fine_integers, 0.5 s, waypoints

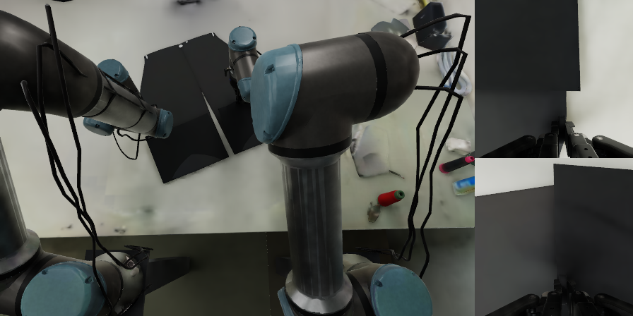R 616 -17 61, 0 0 -100, -92 -40 0, 9. L 524 329 33, 0 0 -100, -41 91 0, 11. Camera 82 2 948, 32 -1 -95, 1 -100 2
61643,-1687,6071,26291,-17191,-8,941,52351,32928,3282,6555,-30696,-8,1088

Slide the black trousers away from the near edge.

63239,-1162,5766,27597,-14885,-39,36,48412,31575,3457,9111,-30023,0,36
